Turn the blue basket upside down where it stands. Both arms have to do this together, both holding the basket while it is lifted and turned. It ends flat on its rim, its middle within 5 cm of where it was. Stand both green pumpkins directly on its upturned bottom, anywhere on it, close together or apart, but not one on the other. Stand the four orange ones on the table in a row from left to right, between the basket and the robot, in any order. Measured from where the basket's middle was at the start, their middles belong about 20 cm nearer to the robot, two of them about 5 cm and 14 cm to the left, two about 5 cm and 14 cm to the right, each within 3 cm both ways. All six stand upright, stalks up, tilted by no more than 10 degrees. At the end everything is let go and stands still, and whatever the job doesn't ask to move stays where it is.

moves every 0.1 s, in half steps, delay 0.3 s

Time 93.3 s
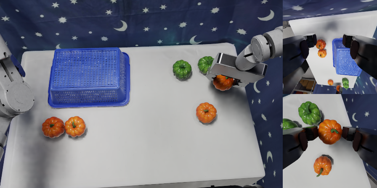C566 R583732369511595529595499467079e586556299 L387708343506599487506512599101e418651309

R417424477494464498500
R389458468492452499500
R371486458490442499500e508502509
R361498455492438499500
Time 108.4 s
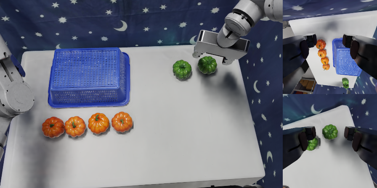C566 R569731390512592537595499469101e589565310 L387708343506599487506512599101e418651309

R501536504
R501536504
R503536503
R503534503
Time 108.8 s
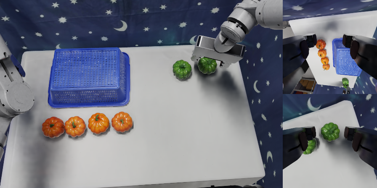C566 R570740391513592537595499469101e586571314 L387708343506599487506512599101e418651309

R501526503
R501518503
R499508502
hold
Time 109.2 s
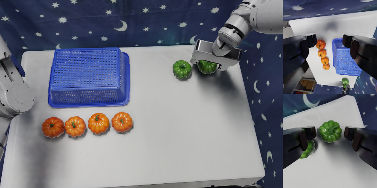C566 R570746392513592536595499469101e585575316 L387708343506599487506512599101e418651309

hold
hold
R500500500502500501492
R501500498500500500492
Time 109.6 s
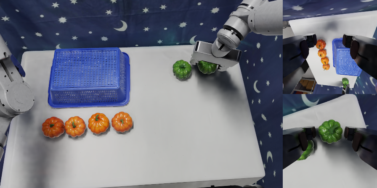C566 R570747393512592537595499469095e584576317 L387708343506599487506512599101e418651309

R501500498500500500488
R501498503500500500484
R500494500
R500492500500500500507
R500490500
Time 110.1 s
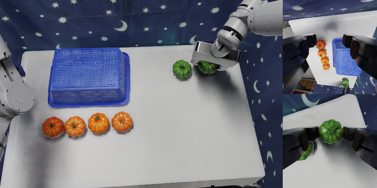C566 R570748392513592537595499469066e584576317 L387708343506599487506512599101e418651309

R500488500500500500508
R500492500
R500496500500500500507
hold
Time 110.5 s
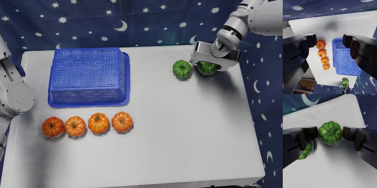C566 R570747392513592536595499470075e584576316 L387708343506599487506512599101e418651309

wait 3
R498490499
R498478499
R496446501
R492420499499498502500
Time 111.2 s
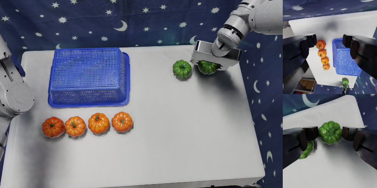C566 R570745392513592536595498470075e586573315 L387708343506599487506512599101e418651309

R463406496497488501500
R442404491496480501500
R418410488495474503500
R408416485495470503500
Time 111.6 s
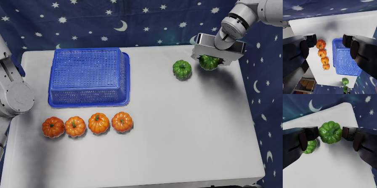C566 R568731391512593535596498474075e590567312 L387708343506599487506512599101e418651309

R389444480495464503500
R375468478494458504500
R366486473494456504500
R363496470495454503500
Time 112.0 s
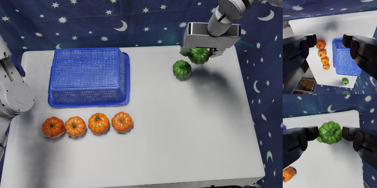C566 R548714388503594534600498497075e593561308 L387708343506599487506512599101e418651309

R358500470497452503500
R358502470498452506500
R361502469500454506500
R361502469502454507500
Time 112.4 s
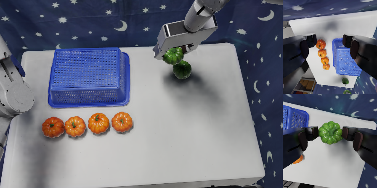C566 R520712382489595529595501531076e591565311 L387708343506599487506512599101e418651309

R359502467502452507500
R359502467504454508500
R359504467506454508500
R359502467508454509500
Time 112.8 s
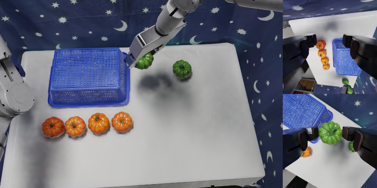C566 R487712376474594523575504566076e583576317 L387708343506599487506512599101e418651309

R359504467510454509500
R359504467509454511500
R375516470509462511500
R393526473510468509500
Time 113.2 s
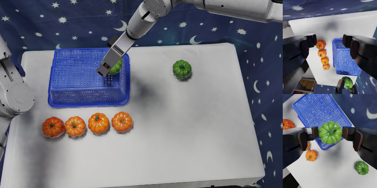C566 R461712370463591519550503586076e575586319 L387708343506599487506512599101e418651309

R433536478504480506500
R466540487501492503500
R489528496
R498514499
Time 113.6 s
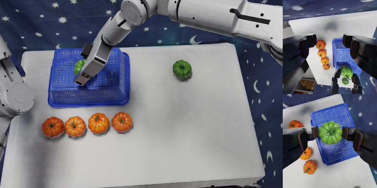C566 R439717365453587514528500596076e566598320 L387708343506599487506512599101e418651309

R500506500
hold
hold
hold
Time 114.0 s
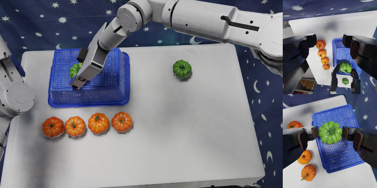C566 R438720365452587514528499596076e564602320 L387708343506599487506512599101e418651309

hold
R500500500500500500531
R501500498500500500531
R501500498500500500509
R500498500
R504478499
R509460499
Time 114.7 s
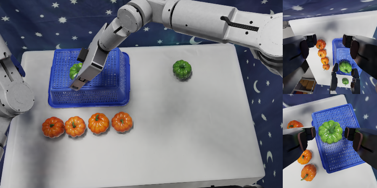C566 R438720365452587514527499596101e564601320 L387708343506599487506512599101e418651309

R520438498500502500500
R532424500498504499500
R568450512495516496500
R598482522492528493500
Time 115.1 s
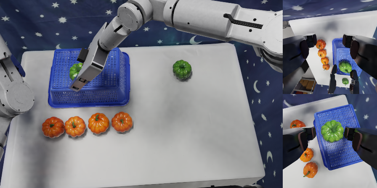C566 R440715363453587514527500596101e567597320 L387708343506599487506512599101e418651309

R625510528490536491500e554440495
R637522530490540491500e555444493
R644528535492542491500
R642528534492544493500
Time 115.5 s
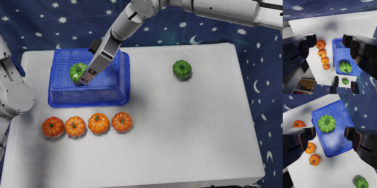C566 R462710367461590517548505587101e578584320 L387708343506599487506512599101e418651309

R644530530494544492500
R642530528494542492500
R642528523496542492500
R643528526498544493500
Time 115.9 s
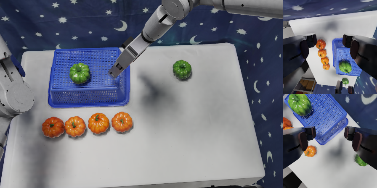C566 R492717373473594522574506567101e588575318 L387708343506599487506512599101e418651309

R642530523500542494500
R641530521500542494500
R628526519502540494500
R616524519502536494500
